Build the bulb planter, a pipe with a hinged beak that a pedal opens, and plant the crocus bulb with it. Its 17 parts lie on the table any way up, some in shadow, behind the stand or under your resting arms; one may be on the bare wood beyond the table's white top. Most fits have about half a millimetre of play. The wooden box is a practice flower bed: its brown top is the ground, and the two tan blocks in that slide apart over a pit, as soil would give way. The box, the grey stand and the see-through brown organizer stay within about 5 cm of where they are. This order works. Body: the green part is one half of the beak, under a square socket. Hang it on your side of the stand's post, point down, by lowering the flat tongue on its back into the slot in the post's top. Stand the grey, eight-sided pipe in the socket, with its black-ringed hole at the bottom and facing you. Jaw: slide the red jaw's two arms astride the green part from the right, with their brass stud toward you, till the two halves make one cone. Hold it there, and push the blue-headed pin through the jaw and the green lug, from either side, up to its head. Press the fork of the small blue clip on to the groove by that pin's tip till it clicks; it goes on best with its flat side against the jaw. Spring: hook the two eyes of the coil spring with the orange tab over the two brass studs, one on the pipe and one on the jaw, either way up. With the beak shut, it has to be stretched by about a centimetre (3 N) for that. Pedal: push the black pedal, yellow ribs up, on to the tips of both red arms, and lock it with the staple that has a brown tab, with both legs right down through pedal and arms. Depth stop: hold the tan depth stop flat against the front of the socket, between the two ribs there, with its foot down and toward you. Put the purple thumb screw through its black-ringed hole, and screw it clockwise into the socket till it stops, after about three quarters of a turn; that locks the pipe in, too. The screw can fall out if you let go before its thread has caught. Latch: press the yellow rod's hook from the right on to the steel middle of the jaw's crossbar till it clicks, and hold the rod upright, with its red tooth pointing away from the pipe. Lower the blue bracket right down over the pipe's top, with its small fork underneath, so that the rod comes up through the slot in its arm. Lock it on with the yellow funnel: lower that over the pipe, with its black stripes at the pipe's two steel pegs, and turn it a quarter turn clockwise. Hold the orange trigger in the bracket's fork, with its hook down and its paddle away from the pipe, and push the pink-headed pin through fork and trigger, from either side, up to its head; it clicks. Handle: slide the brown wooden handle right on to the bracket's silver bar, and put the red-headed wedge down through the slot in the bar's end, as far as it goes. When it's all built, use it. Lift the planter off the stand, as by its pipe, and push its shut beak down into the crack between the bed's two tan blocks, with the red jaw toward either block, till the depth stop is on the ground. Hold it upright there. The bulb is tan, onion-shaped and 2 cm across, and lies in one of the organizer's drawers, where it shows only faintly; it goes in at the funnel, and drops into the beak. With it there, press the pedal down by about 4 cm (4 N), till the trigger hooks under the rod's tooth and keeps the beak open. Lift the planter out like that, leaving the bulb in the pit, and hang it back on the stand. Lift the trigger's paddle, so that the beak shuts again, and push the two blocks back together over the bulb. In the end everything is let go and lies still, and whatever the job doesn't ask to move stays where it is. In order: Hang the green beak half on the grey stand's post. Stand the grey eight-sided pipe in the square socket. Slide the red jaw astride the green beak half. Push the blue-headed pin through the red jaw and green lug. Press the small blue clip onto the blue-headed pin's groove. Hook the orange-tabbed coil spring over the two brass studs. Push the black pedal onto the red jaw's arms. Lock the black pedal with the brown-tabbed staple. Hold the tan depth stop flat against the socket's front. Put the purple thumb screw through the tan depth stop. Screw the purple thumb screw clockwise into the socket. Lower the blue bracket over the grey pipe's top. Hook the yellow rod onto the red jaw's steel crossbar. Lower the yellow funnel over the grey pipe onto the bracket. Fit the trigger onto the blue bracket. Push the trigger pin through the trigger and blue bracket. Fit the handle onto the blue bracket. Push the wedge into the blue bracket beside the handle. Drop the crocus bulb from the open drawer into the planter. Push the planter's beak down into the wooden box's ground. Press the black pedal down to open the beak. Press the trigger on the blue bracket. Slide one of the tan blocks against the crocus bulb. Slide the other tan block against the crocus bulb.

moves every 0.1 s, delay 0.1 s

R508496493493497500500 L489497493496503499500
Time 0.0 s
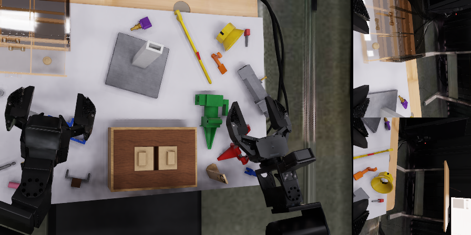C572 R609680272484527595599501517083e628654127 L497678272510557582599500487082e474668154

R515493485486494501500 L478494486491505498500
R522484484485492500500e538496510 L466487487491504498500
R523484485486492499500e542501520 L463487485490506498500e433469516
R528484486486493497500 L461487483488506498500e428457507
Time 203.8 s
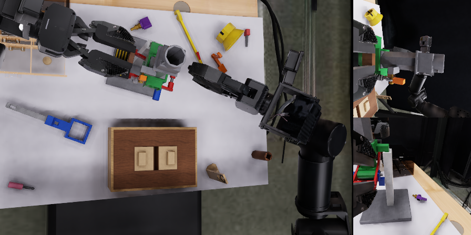C572 R567671282423547544546588488027e647666185 L532660284596514476476498403021e452643215

L499504500500499499490
L499504500
L499503501
Le498496502
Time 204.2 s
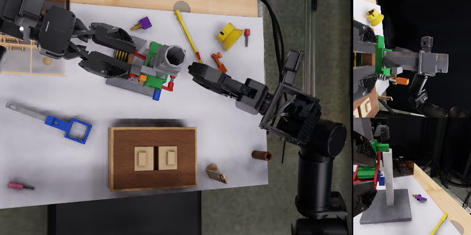C572 R567671282423547544546588488027e647666185 L532661284596513477477499403021e452644215

Le498496502
hold
hold
hold
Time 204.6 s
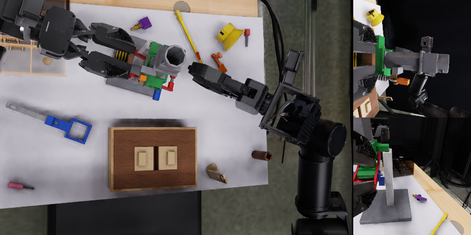C572 R567671282423547544546588488027e647666185 L532661284596513477477499403021e452644215

L499502500
L499505500
L500507500
L500508499
L500506499
L500503499
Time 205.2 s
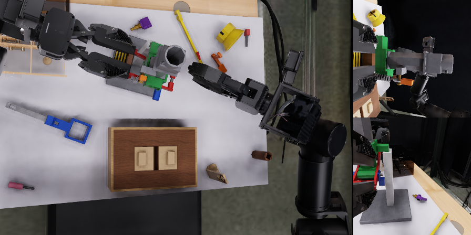C572 R567671282423547544546588488027e647666185 L532664284597513477477499403021e452644215

hold
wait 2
L500501499501500500516
L500501500501500500516
L500500500500500501514
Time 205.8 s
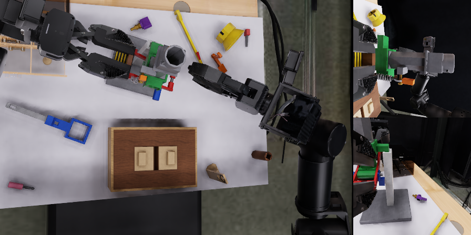C572 R567671282423547544546588488027e647666185 L532664283596513477477499403030e452644215

L500499501500500500507
hold
hold
hold
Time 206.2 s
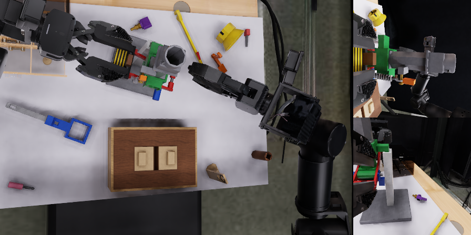C572 R567671282423547544546588488027e647666185 L532664283596513477477499403036e452644215

hold
L492497503
L485496504
L488496505
L489497504
